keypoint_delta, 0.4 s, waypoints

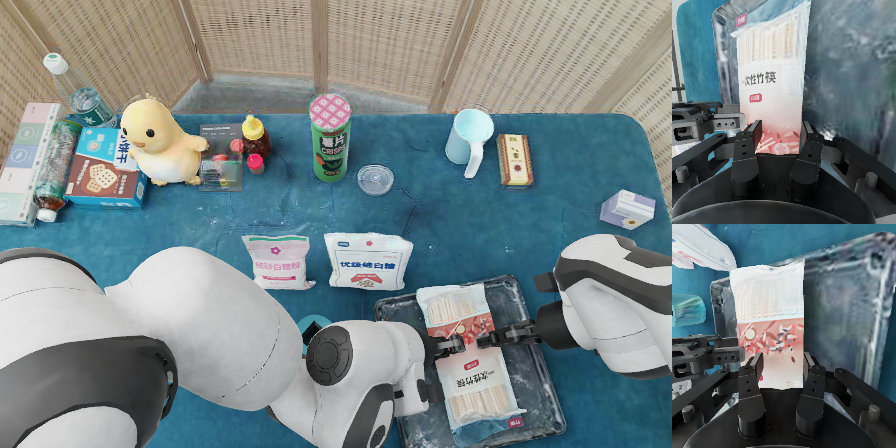R 284 830 98, -59 80 -10, 79 60 13, 46. L 190 829 82, 60 79 10, -78 61 -13, 46. Camera 872, 0 93 36, 100 0 0

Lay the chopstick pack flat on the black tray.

R507489501502500499502500499 L490484497499499501493507500
